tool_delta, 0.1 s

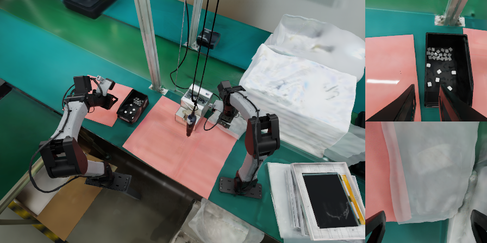R 262 899 478, 23 97 4, 55 -16 82, 98. L -328 809 541, 33 74 58, 90 -5 -44, 29. Camera 974, 2 89 46, 100 -2 0

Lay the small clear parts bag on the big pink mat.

R503504523502499500501 L500500500500500500501
